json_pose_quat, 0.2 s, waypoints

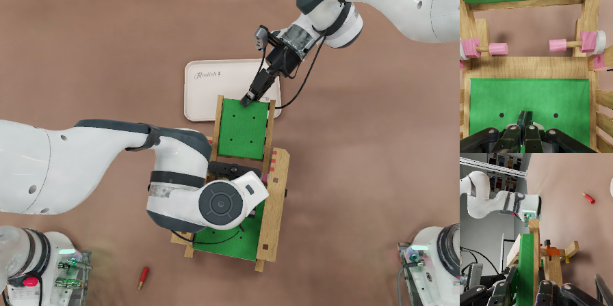R 366 -21 201, -69 66 -30, 33 -8 -94, 26. L 104 22 124, 17 -4 -98, -20 -98 0, 0. Camera -82 7 1034, 35 2 -94, -1 -100 -2
{"right": {"position": [0.366, -0.021, 0.201], "rotation": [0.563, -0.713, -0.375, 0.185], "gripper": 0.026}, "left": {"position": [0.104, 0.022, 0.124], "rotation": [0.009, 0.991, -0.099, 0.088], "gripper": 0.000}}

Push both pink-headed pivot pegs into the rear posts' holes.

{"right": {"position": [0.363, -0.026, 0.202], "rotation": [0.563, -0.714, -0.377, 0.175], "gripper": 0.000}, "left": {"rotation": [0.008, 0.991, -0.099, 0.088]}}
